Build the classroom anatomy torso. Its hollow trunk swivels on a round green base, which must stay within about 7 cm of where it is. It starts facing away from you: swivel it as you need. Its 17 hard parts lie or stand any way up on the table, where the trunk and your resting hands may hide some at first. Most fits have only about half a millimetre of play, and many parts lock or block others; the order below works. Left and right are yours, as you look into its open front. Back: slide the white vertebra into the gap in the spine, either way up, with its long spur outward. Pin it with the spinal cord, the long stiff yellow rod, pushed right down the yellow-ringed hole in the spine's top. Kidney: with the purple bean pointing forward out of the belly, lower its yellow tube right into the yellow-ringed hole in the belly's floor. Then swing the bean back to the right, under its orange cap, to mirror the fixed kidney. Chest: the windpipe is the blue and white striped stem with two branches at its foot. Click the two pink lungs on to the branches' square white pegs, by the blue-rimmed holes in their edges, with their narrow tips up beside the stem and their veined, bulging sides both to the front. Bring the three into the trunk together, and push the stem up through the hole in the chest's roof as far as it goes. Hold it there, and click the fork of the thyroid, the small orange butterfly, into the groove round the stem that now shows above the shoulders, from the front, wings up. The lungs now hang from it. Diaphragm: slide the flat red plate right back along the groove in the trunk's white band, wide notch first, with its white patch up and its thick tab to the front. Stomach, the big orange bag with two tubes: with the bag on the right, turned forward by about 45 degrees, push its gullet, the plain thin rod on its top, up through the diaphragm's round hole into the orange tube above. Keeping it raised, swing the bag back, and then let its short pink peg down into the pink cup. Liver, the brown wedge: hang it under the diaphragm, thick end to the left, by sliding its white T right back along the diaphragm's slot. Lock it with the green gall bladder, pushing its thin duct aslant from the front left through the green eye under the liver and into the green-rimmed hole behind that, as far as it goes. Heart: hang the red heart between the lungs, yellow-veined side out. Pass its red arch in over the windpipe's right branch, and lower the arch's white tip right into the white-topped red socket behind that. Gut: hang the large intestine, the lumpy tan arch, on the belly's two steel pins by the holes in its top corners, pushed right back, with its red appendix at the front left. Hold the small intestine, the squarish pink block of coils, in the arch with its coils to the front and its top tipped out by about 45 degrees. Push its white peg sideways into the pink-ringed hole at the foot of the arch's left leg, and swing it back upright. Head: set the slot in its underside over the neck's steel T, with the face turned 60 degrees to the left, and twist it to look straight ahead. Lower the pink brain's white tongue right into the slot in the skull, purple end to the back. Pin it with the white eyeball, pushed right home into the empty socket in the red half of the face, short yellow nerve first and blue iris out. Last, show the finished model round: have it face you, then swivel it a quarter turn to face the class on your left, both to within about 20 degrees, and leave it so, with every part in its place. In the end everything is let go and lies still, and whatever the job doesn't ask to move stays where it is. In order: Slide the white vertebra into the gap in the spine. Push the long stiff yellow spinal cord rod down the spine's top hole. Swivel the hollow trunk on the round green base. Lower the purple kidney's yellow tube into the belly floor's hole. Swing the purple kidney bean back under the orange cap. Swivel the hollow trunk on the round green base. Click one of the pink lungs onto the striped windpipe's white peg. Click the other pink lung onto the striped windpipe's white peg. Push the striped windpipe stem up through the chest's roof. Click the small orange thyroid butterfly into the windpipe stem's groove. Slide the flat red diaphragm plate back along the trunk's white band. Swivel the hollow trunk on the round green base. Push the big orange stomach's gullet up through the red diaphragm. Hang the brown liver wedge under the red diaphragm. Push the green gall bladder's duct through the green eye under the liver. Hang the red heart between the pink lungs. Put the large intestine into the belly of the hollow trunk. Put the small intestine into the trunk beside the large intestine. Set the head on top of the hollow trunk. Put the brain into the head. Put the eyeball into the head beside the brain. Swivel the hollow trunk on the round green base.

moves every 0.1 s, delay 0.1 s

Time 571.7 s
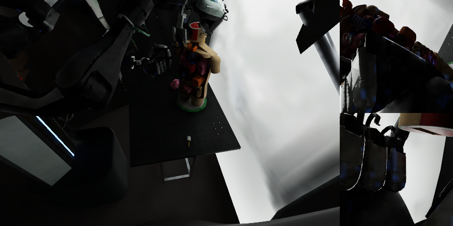C549 R523568409501546589400506498062 L496597422575438523560549437000

L511517493511502499500
L515502500503501501500
L516491504
L517488506
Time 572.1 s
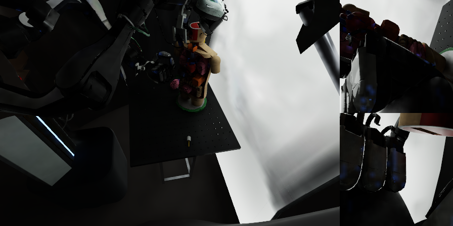C549 R523568409501546589400506498062 L500602420575436512558557442000

L511493506
L506497507
L504500507
L504501508
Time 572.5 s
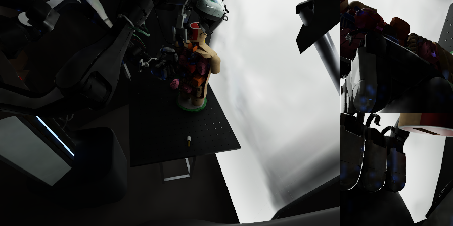C549 R523568409501546589400506498062 L504600421575435512558556442000

L505501509
L506500510
L506500510
L506500511
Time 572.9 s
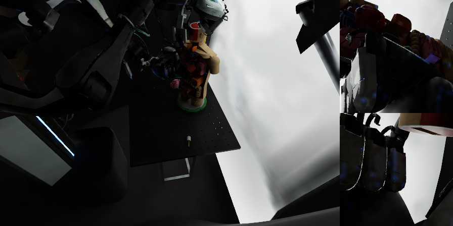C549 R523568408501547589400506498062 L505600423575434511558556441000

L507500511
L508500512
L508500513
L509500513
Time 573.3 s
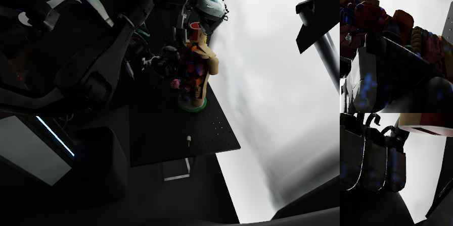C549 R523568408501547588400506498062 L506600424574434509558556441000

L510500514499497501500
L510500514499497501500
L510500514499497501500
L509500513
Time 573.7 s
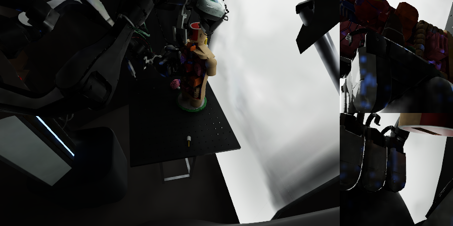C549 R523568408501547588400506498062 L508600426575434510558556441000

L507500511
L505500509
L504500508
L503500508
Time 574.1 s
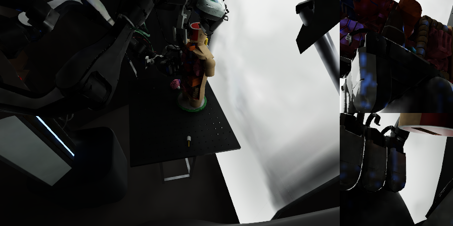C549 R524568408501547588400506498062 L509600427575434510558556441000

L503500508
L503499507
L502499506
L501499505
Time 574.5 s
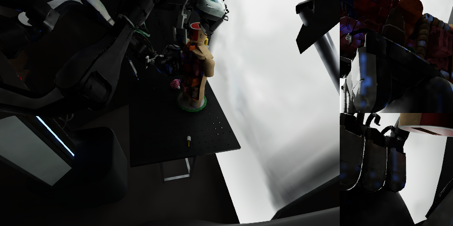C549 R524568408501547588400506498062 L510600428575435511558556441000

L501499504
L500499503
L500499502
hold
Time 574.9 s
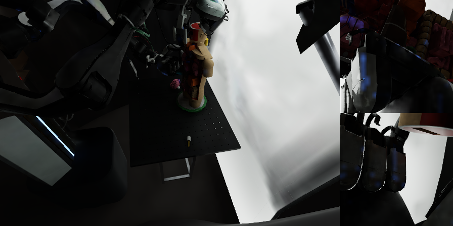C549 R524568408501547588400506498062 L510600429575435512558557442000

hold
hold
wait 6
R500500501500498500490
R500501501500495500490
